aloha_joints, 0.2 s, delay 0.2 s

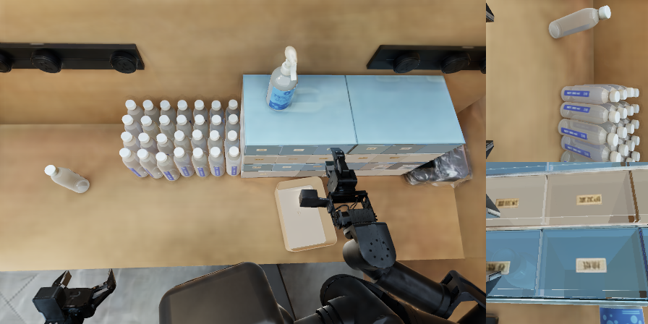R joints 63 -52 -21 -154 44 53 12, 347 -421 270, 90 -26 -35, 33 -9 94, 55. L joints 57 12 43 -160 26 50 -27, 254 327 213, 78 -22 -58, -27 -96 -1, 107. Camera 158 -38 1029, 31 -14 -94, -30 -95 4
[1.001, 0.211, 0.744, -2.799, 0.459, 0.879, -0.478, 1.00, 1.101, -0.914, -0.366, -2.680, 0.762, 0.931, 0.211, 0.52]

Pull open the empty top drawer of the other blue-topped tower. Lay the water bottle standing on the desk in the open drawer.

[1.001, 0.211, 0.744, -2.799, 0.459, 0.879, -0.478, 1.00, 1.204, -0.850, -0.398, -2.743, 0.806, 0.908, 0.193, 0.52]
